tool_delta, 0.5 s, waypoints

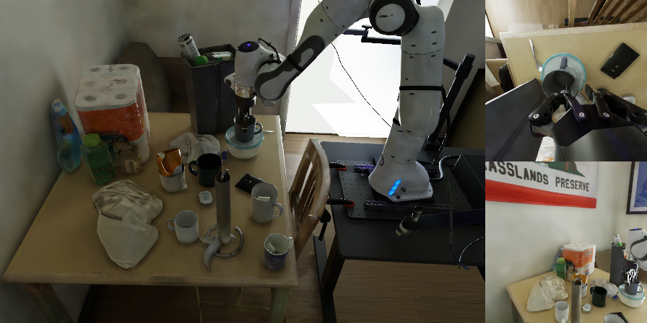R 25 834 1155, -1 99 12, -5 12 -99, 42. Camera 1000, 2 66 75, 100 -2 0

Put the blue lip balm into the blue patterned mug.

R485516467506501541499
